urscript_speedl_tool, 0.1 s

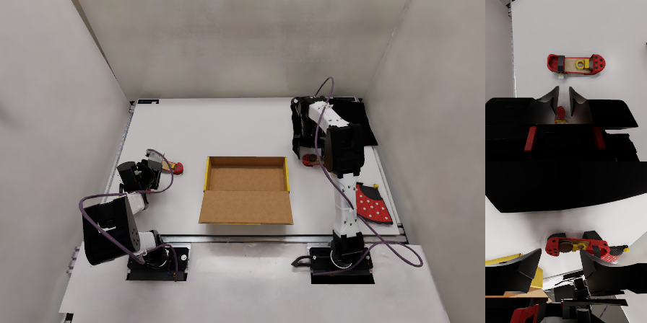R 262 904 614, 20 98 -3, 97 -21 -15, 82. L -369 888 526, 3 49 87, 94 28 -18, 24. Camera 946, -2 84 54, 100 2 0

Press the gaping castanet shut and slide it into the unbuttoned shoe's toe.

speedl(in_tool([-0.001, -0.005, 0.000, 0.00, 0.00, 0.00]), a=5) # right
rq_move(14) # right
speedl(in_tool([0.000, 0.000, 0.000, 0.00, 0.00, 0.00]), a=5) # left
rq_move(185) # left
